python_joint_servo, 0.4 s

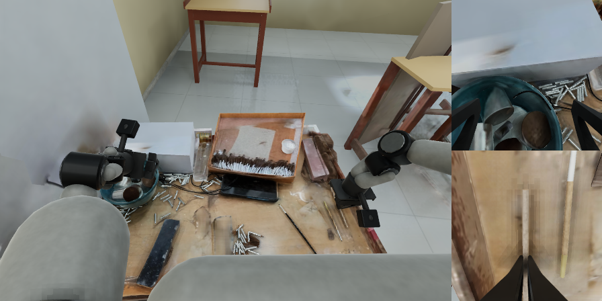R joints -37 61 -56 -93 -79 -54 -32, 399 -291 15, -1 0 -100, -2 100 0, 4. L joints 21 31 23 -142 16 70 -24, 485 294 120, 68 -15 -72, -21 -98 1, 88. Torso joints 708. Base. Camera 63 62 612, 69 -2 -73, -1 -100 1
right.servo_j([-0.639, 1.065, -0.979, -1.619, -1.373, -0.947, -0.562])
right.gripper.move(0.004)
left.servo_j([0.371, 0.532, 0.393, -2.477, 0.285, 1.230, -0.418])
left.gripper.move(0.088)
torso.move(0.708)
base.move(0.000, 0.000, 0.000)

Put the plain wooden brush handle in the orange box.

right.servo_j([-0.730, 1.140, -0.999, -1.698, -1.253, -0.983, -0.619])
right.gripper.move(0.000)
left.gripper.move(0.090)
